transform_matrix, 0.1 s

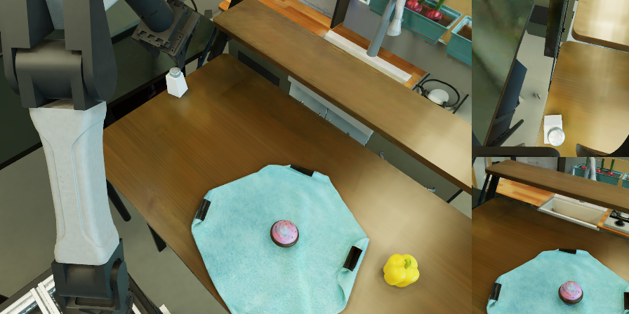R 362 330 103, 42 14 -90, 27 -96 -2, 64. Camera 68 -212 619, 37 41 -83, 74 -67 0
matrix: 0.865 0.274 0.421 0.362 0.238 -0.962 0.137 0.330 0.443 -0.018 -0.897 0.103; gripper: 0.064

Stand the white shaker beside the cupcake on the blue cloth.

matrix: 0.873 0.274 0.404 0.359 0.256 -0.962 0.099 0.329 0.416 0.017 -0.909 0.084
